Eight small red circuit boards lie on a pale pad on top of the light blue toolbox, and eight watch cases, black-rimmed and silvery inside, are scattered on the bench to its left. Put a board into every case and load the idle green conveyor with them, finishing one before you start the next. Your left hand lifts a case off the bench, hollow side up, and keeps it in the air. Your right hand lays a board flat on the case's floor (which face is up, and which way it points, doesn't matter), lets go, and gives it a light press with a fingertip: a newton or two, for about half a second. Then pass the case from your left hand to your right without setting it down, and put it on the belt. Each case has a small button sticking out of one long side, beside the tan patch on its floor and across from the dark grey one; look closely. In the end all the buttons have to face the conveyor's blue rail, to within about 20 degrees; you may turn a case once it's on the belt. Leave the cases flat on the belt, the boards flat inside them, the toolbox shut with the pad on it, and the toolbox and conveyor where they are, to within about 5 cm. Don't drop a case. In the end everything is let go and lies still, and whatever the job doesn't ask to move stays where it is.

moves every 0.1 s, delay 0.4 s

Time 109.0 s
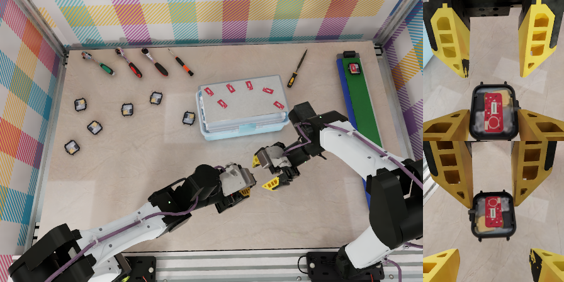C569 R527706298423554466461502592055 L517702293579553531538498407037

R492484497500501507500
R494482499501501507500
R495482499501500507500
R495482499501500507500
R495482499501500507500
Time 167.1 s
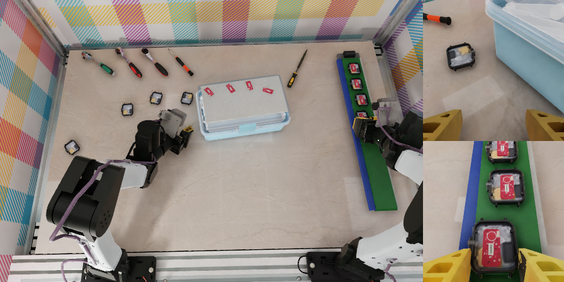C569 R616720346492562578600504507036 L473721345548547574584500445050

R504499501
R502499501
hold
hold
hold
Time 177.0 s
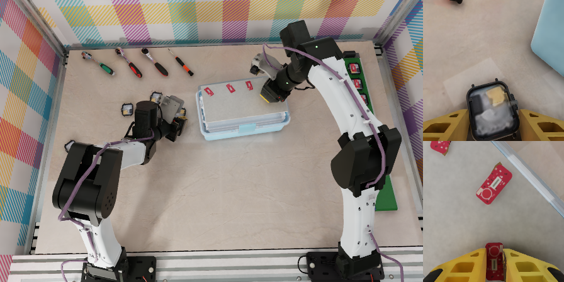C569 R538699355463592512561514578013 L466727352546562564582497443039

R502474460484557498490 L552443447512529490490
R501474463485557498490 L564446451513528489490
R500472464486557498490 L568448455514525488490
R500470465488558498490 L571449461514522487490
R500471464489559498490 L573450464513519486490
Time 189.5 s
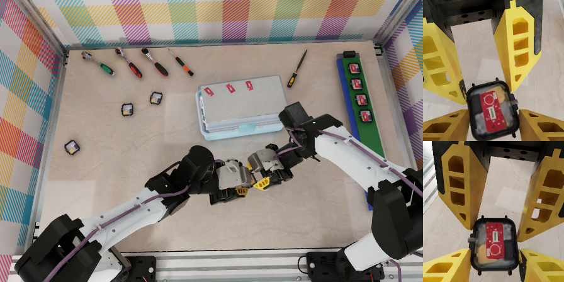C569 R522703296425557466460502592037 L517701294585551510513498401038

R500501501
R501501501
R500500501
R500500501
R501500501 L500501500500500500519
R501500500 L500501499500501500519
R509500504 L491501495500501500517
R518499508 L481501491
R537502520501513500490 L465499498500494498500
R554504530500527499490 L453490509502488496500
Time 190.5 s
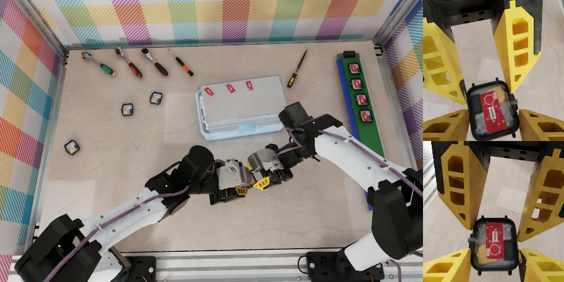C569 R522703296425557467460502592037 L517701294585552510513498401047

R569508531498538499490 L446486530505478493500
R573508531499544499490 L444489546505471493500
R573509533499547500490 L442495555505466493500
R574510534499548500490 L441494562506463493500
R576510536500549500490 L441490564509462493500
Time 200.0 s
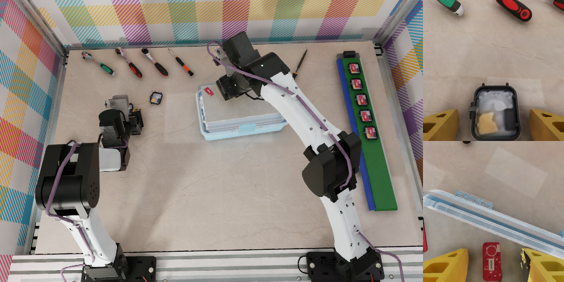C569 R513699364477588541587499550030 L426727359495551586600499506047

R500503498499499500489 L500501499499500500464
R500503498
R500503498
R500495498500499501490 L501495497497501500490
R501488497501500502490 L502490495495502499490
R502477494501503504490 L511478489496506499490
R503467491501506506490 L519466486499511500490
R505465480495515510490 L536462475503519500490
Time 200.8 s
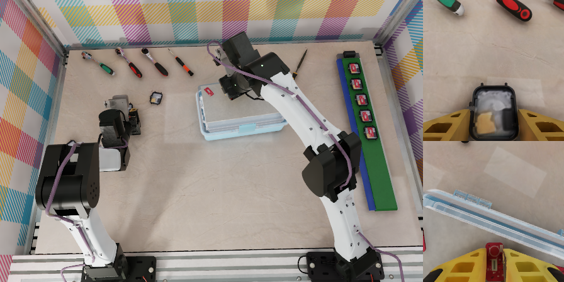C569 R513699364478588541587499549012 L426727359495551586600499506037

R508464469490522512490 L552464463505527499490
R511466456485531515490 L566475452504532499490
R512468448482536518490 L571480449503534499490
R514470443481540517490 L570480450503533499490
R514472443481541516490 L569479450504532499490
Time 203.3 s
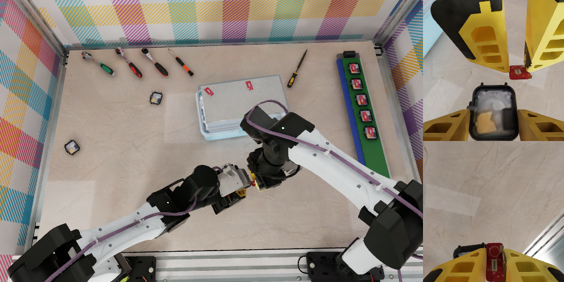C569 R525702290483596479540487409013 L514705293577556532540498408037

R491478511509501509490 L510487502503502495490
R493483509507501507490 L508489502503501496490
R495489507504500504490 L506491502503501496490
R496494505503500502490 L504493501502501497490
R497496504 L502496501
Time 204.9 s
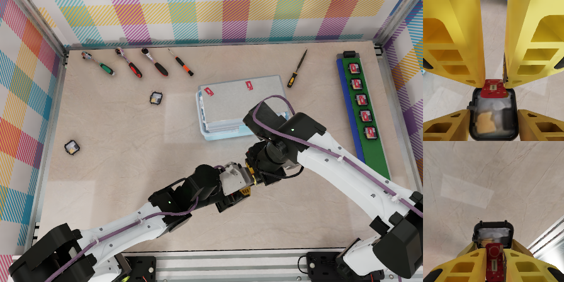C569 R521696293474596489539500408013 L517701294579551532538499408037

R502514493
R503512493498499498490
R502510494
R503509494
R503509494
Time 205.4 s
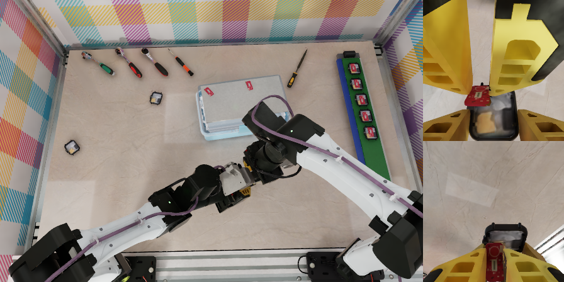C569 R520698295472596491539503408013 L517701294580551532538499407037

R503510493498499498490
R503508494
R501504496
hold
hold
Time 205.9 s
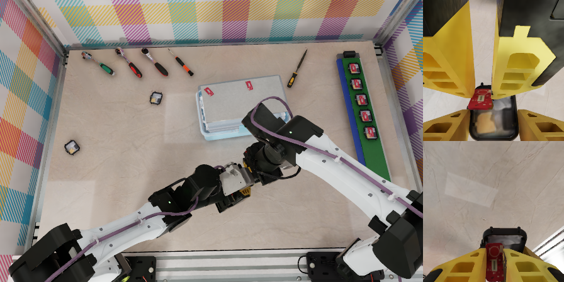C569 R520699294472596491539502408013 L517701294580551532538499407037

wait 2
R502501497499500499514
R503501495498500499506
R504495492493499499500
R505488491489499499500
R503487495488500500500
R500489499488500500500
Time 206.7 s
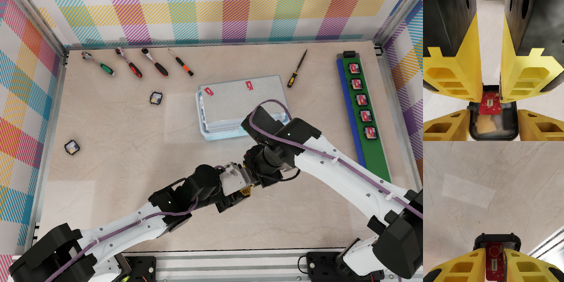C569 R521701293473596489539501408018 L517701294580552532538499407037

R502498499489500499500
R504502497491500498500
R502504496493500498489
R499505497494500499489
R498508497495500499495
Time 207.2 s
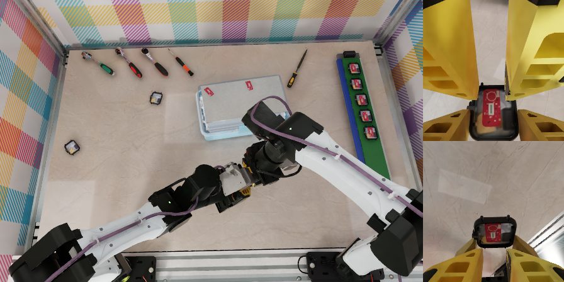C569 R520697293471595485539497408018 L517701294580552532538499407037

R497511497495500498500
R497513498495500498500
R496515499495500499500
R496520497495500498500
R495524495495500498500
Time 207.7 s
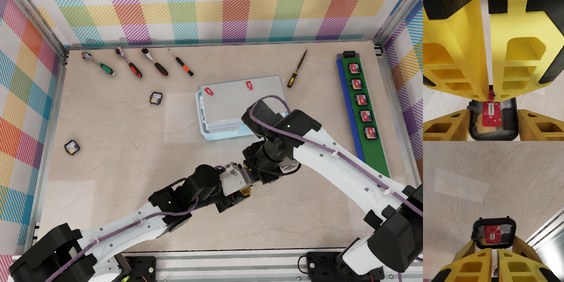C569 R520697293471594482539495408003 L517701294580552532538499407037

R496520495495500498500
R496515497496501499500
R498511499496501499500
R498510499496501499500 L501498500
R502501500496501498500 L501497501
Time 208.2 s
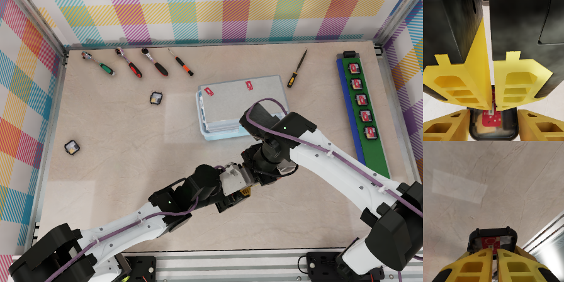C569 R519701292472594481540493409003 L517701294579552532538499407037

R506493500496500497500 L501497501
R508490505502501498500 L501497501
R510487510507501499500 L501497501
R512489509510500499500 L501497501
R513489509512500500500 L501497501
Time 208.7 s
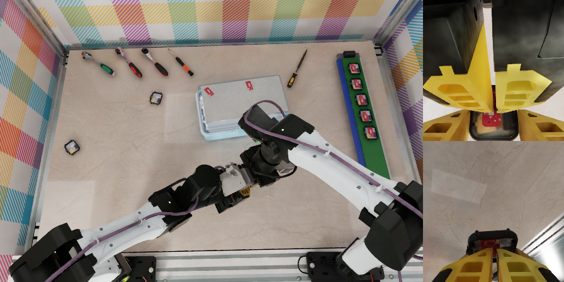C569 R519701291472594481540493409003 L517702293579553531538498407037

R511494507510501500540 L501497501
R507499506506501500540 L501498501
R504505507504501499534
R502507507504500499513
R502508506503500499507
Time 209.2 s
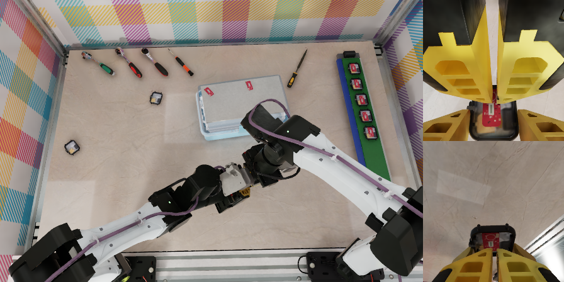C569 R520699292472595486540498408012 L517702293579553531538498407037

R502508505503500499500
R503507505503500498500
R504506504502500498500
R504503505502501498500
R504502505502501498500
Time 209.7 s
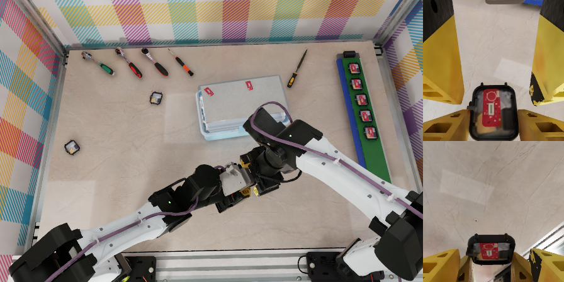C569 R520701292471595488540500408055 L517701294579552532538499407037

R504502505502501498500
R504502505502501498500
R504502504502501498500
R504501504
R503501503
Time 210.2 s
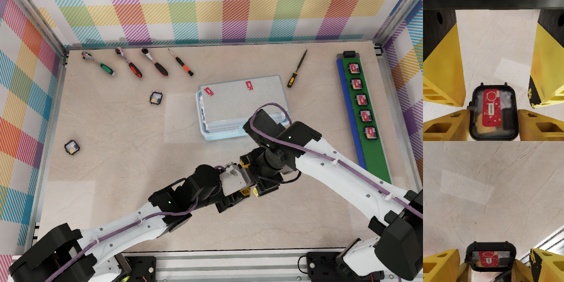C569 R520703292471595488540500408055 L517701294579552532538499407037

R502500502
hold
hold
hold
R500499500500500500460
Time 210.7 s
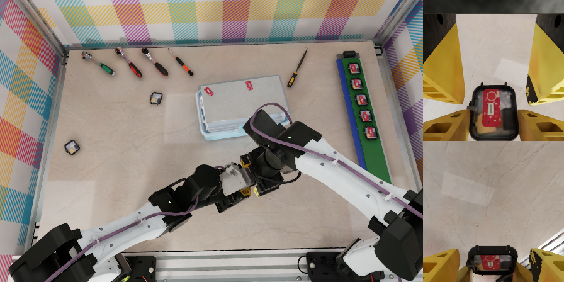C569 R521703292472595489540501408055 L517701294579552532538499407037

R500499500500500500460
R500499500500500500463
R500499499500500500464
R500499500500500500464
hold
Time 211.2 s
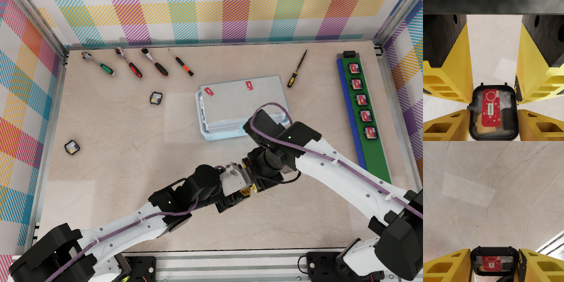C569 R521703293472595489540501408037 L517701293580552531538499407037

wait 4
L500500499500500500520
L500501499500500500520
R510500500500494500490 L491501495500501500518
R520500500500488500490 L482501491
R543502498500478500490 L467501495500497499500
R562505492499469500490 L456500502501493498500
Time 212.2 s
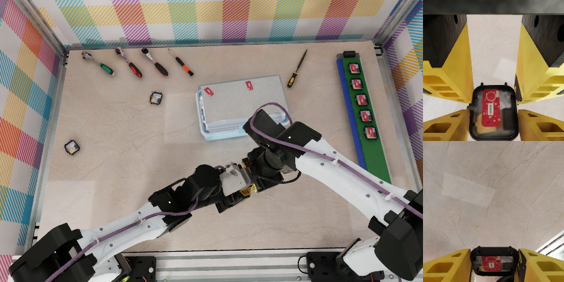C569 R521703293472595489540501408037 L517701294580552531538499407046

R576506486498463499490 L448503523502486497500
R579504482497459500490 L447508537503482497500
R578504481497457501490 L448512548503480497500
R579506482497456500490 L451511552503479497500
R580506482496456499490 L453512556503480497500
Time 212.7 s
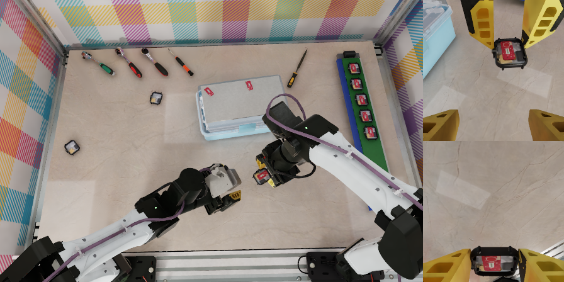C569 R535705296475596488553503415037 L507701294578550538544499410055

R580506483496456499490 L454515556502480498500
R580507483495456499490 L454516558501480498500
R580509483493457499490 L457511560502480498500
R579511484491458499490 L459505565504480497500
R578510486492459499490 L459502569505479497500
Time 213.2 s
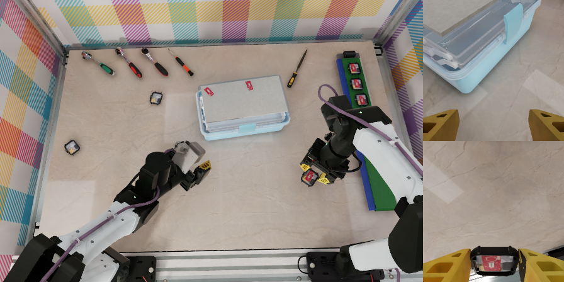C569 R568707296481596481581504442037 L485705315562547563571500429055

R571507490493463500490 L458505569504479497500
R565504494495466500490 L458508568502479498500
R551505498496473500490 L460510564501481498500
R541506500497479500490 L462511560500483499500
R527510503499486500490 L467514549499488499500
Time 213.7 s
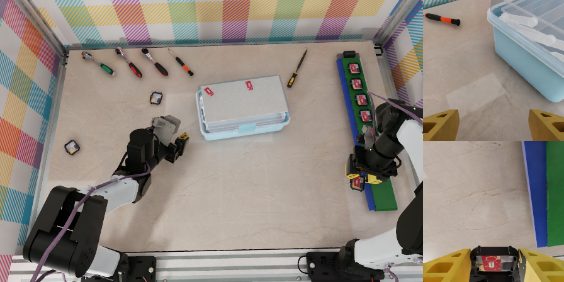C569 R601711293493596474597501477037 L467714339543548577587500451055

R518513505500492500490 L471517539497492500500
R509515503499495500490 L478518525496495500500
R504516500498497501490 L483518516495497500500
R501514498497498501490 L490517506495499500500
R500512496496498502490 L494516501494499500500
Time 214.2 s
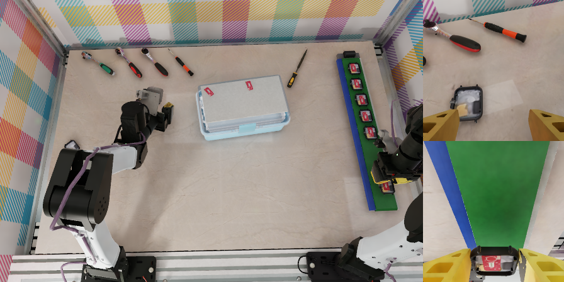C569 R619713292500596471600500500037 L454717363526545586596501471055

R500509496496498501490 L496515499494500500500
R500508496497498501490 L497514499494500500500
R500508496497499501490 L497514499495500500500
R499508496497499502490 L497515498495500500500
R499506496497499501490 L497514497495500500500
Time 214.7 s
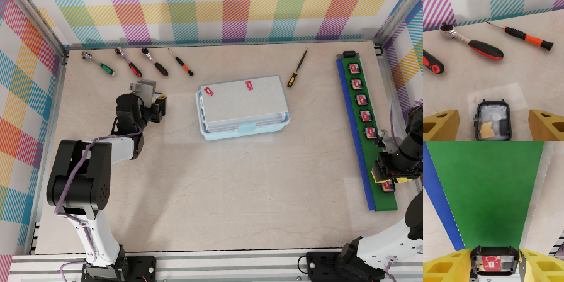C569 R621715293501596472600500502037 L449718369522544587597501475055

R500504497 L499509498496500500500
R500501498 L500503499
hold
hold
hold
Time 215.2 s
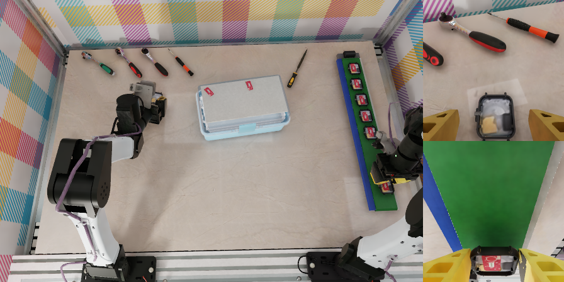C569 R621717292500595470600500503037 L448721369521547586597500475055

R500504501
R501508502501500500490
R500510501
R500509500500500500490
R500505501
R501503502
R500500501499500501514
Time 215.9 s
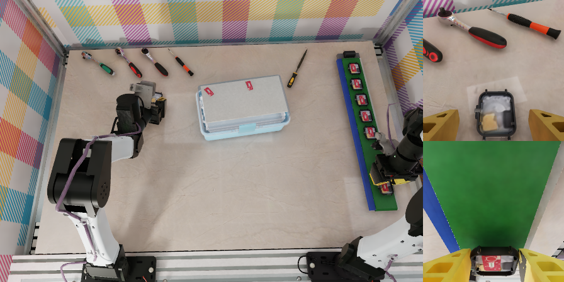C569 R621718292501595469600500503037 L448722369522548585597500475055

R500499499498500501510
R498488498498501501509
R497477497498502501500
R487464507502503500500
R477453517506504497500
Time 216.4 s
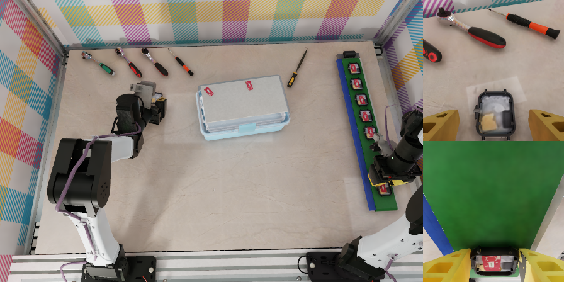C569 R621720292500595469600501503042 L448722369522548585597500475055

R459450532512503495500
R444449542517501493500
R435453546520500495500
R433457546521501497500
R433460547522502500494
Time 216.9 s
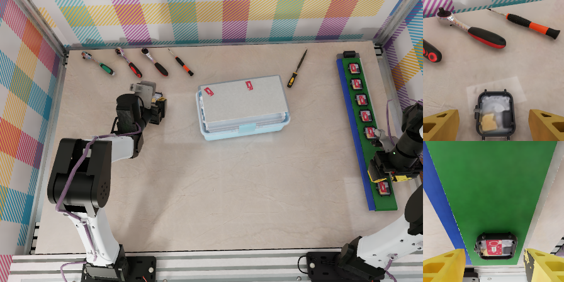C569 R619715295503595470600498503046 L448722369522548585597500475055

R432460549523501502494
R431462551524500504500
R430465554525499506500
R429472557524499508500
R427476561524498509500
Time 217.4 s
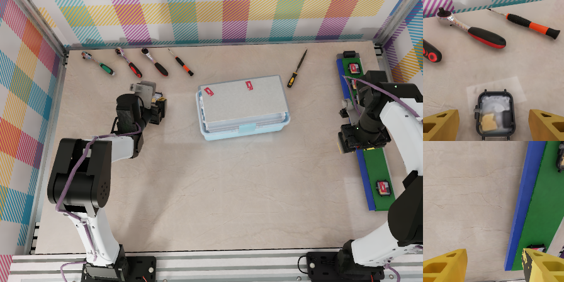C569 R595702315514599493598487512042 L448722369522548585597500475055

R425477564525497511500
R423476565526496513500
R422476564525496515500
R422477564525495517500
R426483558521496517500
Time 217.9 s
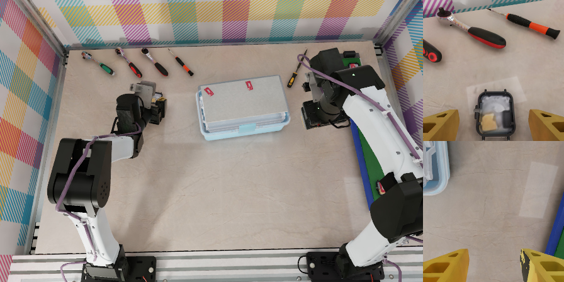C569 R569693333510598518598487518041 L448722369522548585597500475055

R429487553518496517500
R438493544512497514500 L501505502499501500500
R444498537508498511500 L502510503498501500500
R458501526504499508500 L502512504497501500500
R470505515501499506500 L502514504497501500500
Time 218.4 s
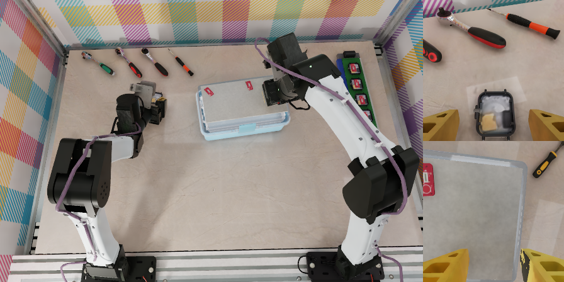C569 R544692354498592539597492524041 L448722369522548585597500475055

R482505504499500505500 L502512503
R488502500499500504500 L501512501
R488500499500500505500 L501511501497501500500
R489501499499500505500 L501510501
R489503498499500504500 L501507502
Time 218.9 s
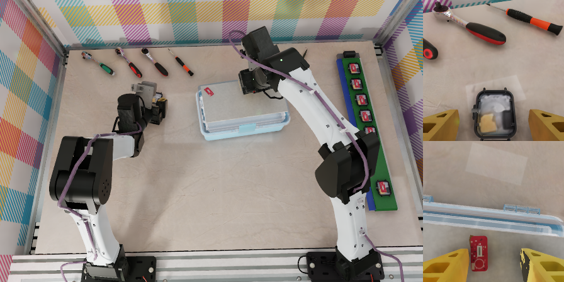C569 R530698365493590544596495526041 L448724369522549584597499475055

R489505497498500504500 L501506502
R489505497498500504500 L500505502
R489505497498500504500 L500504502
R489505497498500504500 L500505502
R489505497498500504500 L500504501
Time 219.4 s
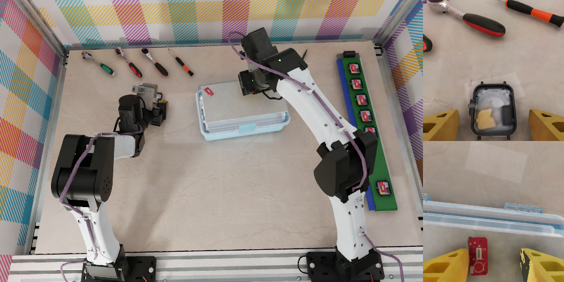C569 R530699365493590543596495526041 L448726369523551583597499474055

R490505498499499503500 L500504500
R491505498499499503500 L500502499
R492504498 L500502500
R493504499 L500502500
R494504499 L500502499
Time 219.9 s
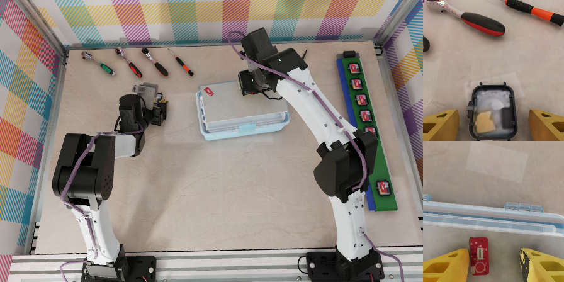C569 R529699365492590542597496525041 L449727369523551583597498474055

R496504499 L499502499
R498504499 L499501499
R500503500
R501503500
R501503500
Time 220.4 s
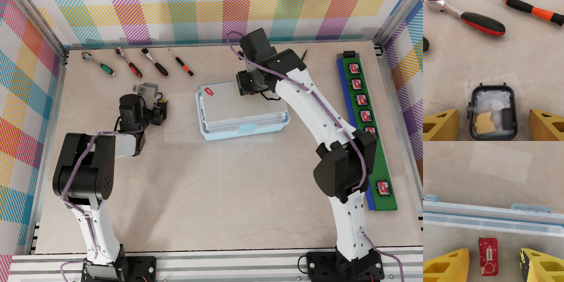C569 R527699365490590542597499525040 L449727370523551583597498474055

R500503500
R500503500
R500503499
R501503500
R501503500
R500503499
R500503500499499499460 L500501499500500500460
R500503499499499499460 L500501499500499500460
R501503499499499499483 L499501499500499500463
R501501498499500499489 L499501499500499500464
R501501498499500499489 L499501499500499500464
R502501498499500499489
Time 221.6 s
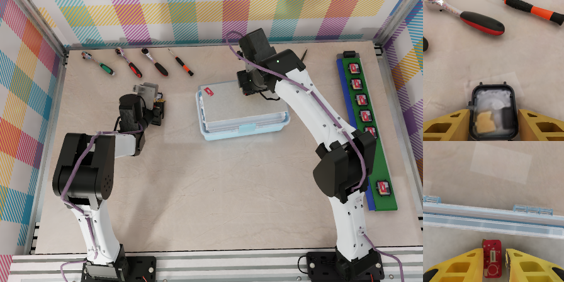C569 R527699365490590543597499526015 L449727370524551583596498473037

R502501498
R502501498
R502494498500500500490 L500493498498500500490
R502486497501500501490 L501486496497500500490
R502476494501503503490 L506474488499504500490
R503466490501506505490 L511464482502507500490
R503464477496515510490 L522464462505513500490
R502462465492523515490 L533469446507519499490
R505464446486531518490 L541480433505523499490
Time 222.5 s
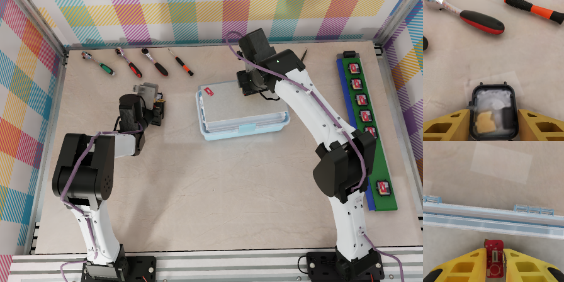C569 R527699365489590543597499526013 L449727369523553582596498473037

R509466432481537520490 L550482432506525498490
R512469426479540518490 L555478434507526498490
R514471428478542516490 L557474436508526497490
R513473431478543514490 L559471440508525497490
R513474432478543513490 L560471441507524497490
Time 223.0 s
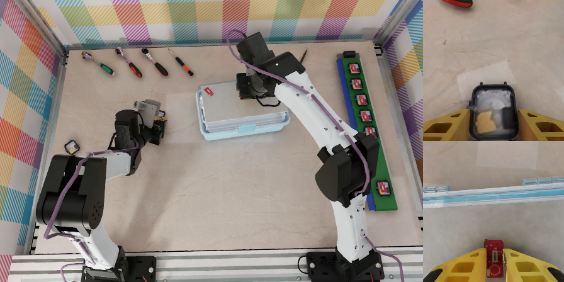C569 R525699356486593535599513505013 L453725348533558575592497462037

R514476431477544511490 L561472443506524497490
R513475432478544510490 L560475442503523498490
R512471436480544508490 L561476445501522499490
R511470437480544506490 L561476447500521500490
R508472445483540505490 L561473454499519499490
